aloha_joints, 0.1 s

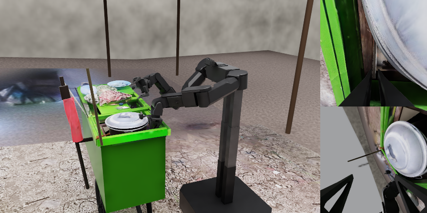R joints -51 -6 -1 -92 -104 -73 19, 616 -46 160, 76 61 -21, -35 13 -93, 100. L joints 85 -28 -101 76 96 47 -64, 578 192 -32, 20 9 -97, -3 -100 -9, 14. Camera 1081 1683 702, -32 -88 -34, -94 35 0
[1.491, -0.484, -1.758, 1.321, 1.672, 0.817, -1.121, 0.14, -0.884, -0.108, -0.019, -1.613, -1.812, -1.270, 0.337, 1.00]

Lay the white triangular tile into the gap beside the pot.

[1.489, -0.482, -1.733, 1.328, 1.686, 0.821, -1.117, 0.14, -0.884, -0.108, -0.019, -1.613, -1.812, -1.270, 0.337, 1.00]
